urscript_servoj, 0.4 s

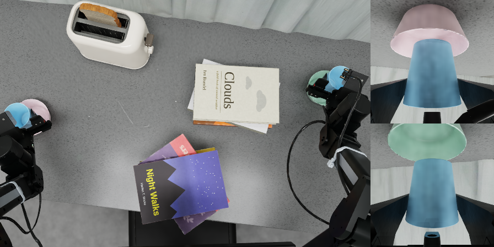R joints -23 127 67 30 -1 0, 515 -470 124, 78 -32 -53, 38 93 0, 70. L joints 25 119 41 47 0 -1, 416 453 99, 76 36 -54, -43 90 1, 71. Camera 310 -9 961, 10 -2 -99, -1 -100 2
servoj([-0.3971, 2.2103, 1.1711, 0.5191, -0.0147, 0.0066]) # right
rq_move(41) # right
servoj([0.4417, 2.0835, 0.7215, 0.8279, 0.0072, -0.0122]) # left
rq_move(39) # left

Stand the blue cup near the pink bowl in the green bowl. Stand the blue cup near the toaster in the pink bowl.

servoj([-0.3951, 2.4090, 1.1753, 0.7276, -0.0078, 0.0073]) # right
rq_move(85) # right
servoj([0.4395, 2.2554, 0.7438, 1.0070, 0.0063, -0.0169]) # left
rq_move(85) # left
